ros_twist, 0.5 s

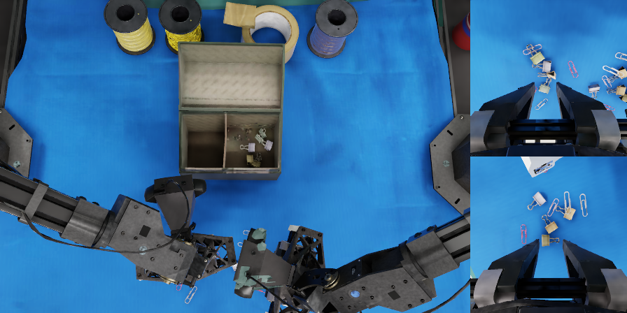R -185 -72 37, 10 32 -94, 96 -28 1, 27. L -167 72 42, 1 0 -100, 16 -99 0, 27. Camera -159 11 781, 23 -2 -97, 1 -100 2

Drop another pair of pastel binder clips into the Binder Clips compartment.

right_twist: {linear: {x: 0.000, y: -0.001, z: 0.001}, angular: {x: 0.00, y: 0.00, z: 0.00}}
right_gripper: {position: 0.028}
left_twist: {linear: {x: -0.026, y: -0.004, z: -0.008}, angular: {x: 0.00, y: 0.00, z: -0.23}}
left_gripper: {position: 0.028}
